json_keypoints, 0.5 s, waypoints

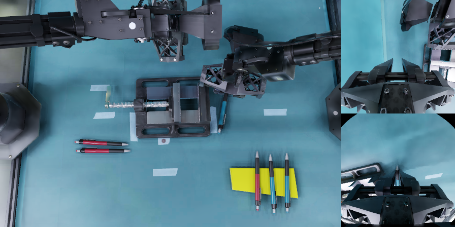R 71 -122 20, -1 1 -100, -23 -97 -1, 8. L 188 -8 168, 46 -35 -82, -87 0 -49, 27. Camera -156 1 782, 22 3 -98, -1 -100 -4
{"right": {"points": [71.9, -123.1, 139.7, 74.5, -107.8, 19.8, 67.9, -135.4, 19.5]}, "left": {"points": [132.7, 33.9, 266.0, 167.2, -8.4, 156.6, 207.9, -8.3, 179.3]}}

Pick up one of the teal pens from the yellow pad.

{"right": {"points": [80.3, -134.2, 142.1, 76.9, -124.9, 22.1, 81.3, -144.4, 22.1]}, "left": {"points": [132.4, 33.4, 266.2, 167.2, -8.5, 156.7, 207.9, -8.4, 179.5]}}
